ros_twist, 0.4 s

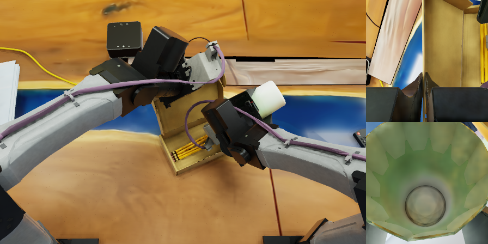R 355 -212 135, 77 -38 -51, 63 55 55, 82. L 368 1 190, 52 -48 -71, -85 -38 -36, 2. Camera -7 1 729, 46 -1 -89, -1 -100 1

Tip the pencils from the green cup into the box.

right_twist: {linear: {x: 0.007, y: -0.017, z: -0.003}, angular: {x: 0.02, y: 0.00, z: -0.01}}
right_gripper: {position: 0.077}
left_twist: {linear: {x: 0.000, y: 0.000, z: 0.000}, angular: {x: 0.00, y: 0.00, z: 0.00}}
left_gripper: {position: 0.000}
